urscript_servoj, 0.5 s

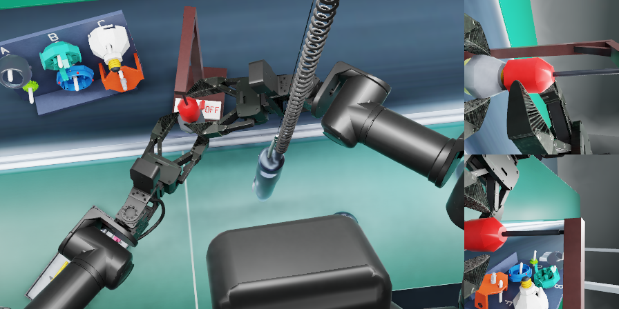R joints -47 -30 72 -78 -41 -1 36, 464 100 227, 9 94 -34, 100 -10 0, 58. L joints -3 41 -47 -92 29 -19 9, 468 93 169, 84 -52 -16, -53 -85 -2, 54. Camera 69 50 1217, 29 -3 -96, -11 -99 0
servoj([-0.8280, -0.5268, 1.2589, -1.3538, -0.7113, -0.0174, 0.6302]) # right
rq_move(100) # right
servoj([-0.0538, 0.7207, -0.8158, -1.5985, 0.5088, -0.3339, 0.1544]) # left
rq_move(110) # left

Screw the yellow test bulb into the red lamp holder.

servoj([-0.8922, -0.4212, 1.2683, -1.1203, -0.6884, -0.1307, 0.8679]) # right
rq_move(99) # right
servoj([-0.2052, 0.7546, -0.8321, -1.3774, 0.6198, -0.4396, -0.3517]) # left
rq_move(145) # left
